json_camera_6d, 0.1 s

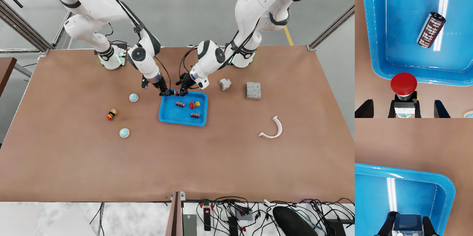R -76 -174 932, 27 32 91, -1 -94 33, 37. L -1 -184 894, -56 28 78, 2 94 -33, 75. Camera 948, -1 -33 -94
{"right": {"position": [-0.076, -0.174, 0.932], "rotation": [-0.962, 0.103, 0.255, -0.013, -0.943, 0.333], "gripper": 0.037}, "left": {"position": [-0.001, -0.184, 0.894], "rotation": [0.831, 0.170, 0.530, 0.016, 0.944, -0.328], "gripper": 0.075}}

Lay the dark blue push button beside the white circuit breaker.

{"right": {"position": [-0.078, -0.175, 0.931], "rotation": [-0.961, 0.104, 0.256, -0.013, -0.942, 0.334], "gripper": 0.000}, "left": {"position": [-0.008, -0.183, 0.896], "rotation": [0.829, 0.169, 0.532, 0.018, 0.945, -0.327], "gripper": 0.074}}
